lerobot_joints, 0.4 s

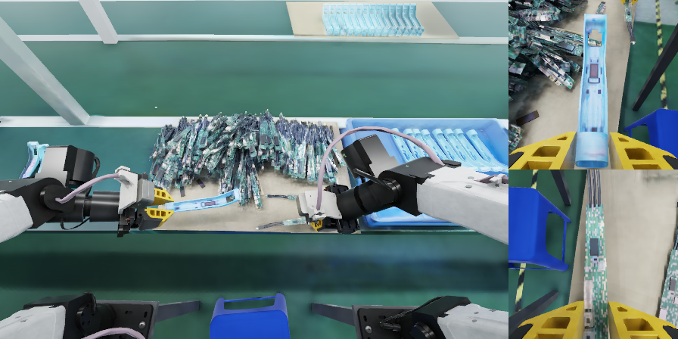R joints 22 86 42 -35 -29 -73, 213 -138 47, -3 51 -86, 99 12 4, 14. L joints 5 74 32 -36 58 76, 216 188 105, 19 -83 -52, -98 -22 0, 20. Camera 57 -1 559, 49 1 -87, 2 -100 -1
{"right_j1.pos": 21.6, "right_j2.pos": 86.3, "right_j3.pos": 41.9, "right_j4.pos": -35.0, "right_j5.pos": -28.8, "right_j6.pos": -73.4, "right_grip.pos": 15, "left_j1.pos": 4.9, "left_j2.pos": 73.9, "left_j3.pos": 32.4, "left_j4.pos": -36.4, "left_j5.pos": 58.3, "left_j6.pos": 75.6, "left_grip.pos": 22}

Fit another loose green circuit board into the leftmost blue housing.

{"right_j1.pos": 21.6, "right_j2.pos": 84.7, "right_j3.pos": 43.8, "right_j4.pos": -35.7, "right_j5.pos": -27.7, "right_j6.pos": -72.2, "right_grip.pos": 0, "left_j1.pos": 4.9, "left_j2.pos": 73.9, "left_j3.pos": 32.4, "left_j4.pos": -36.4, "left_j5.pos": 58.3, "left_j6.pos": 75.6, "left_grip.pos": 9}
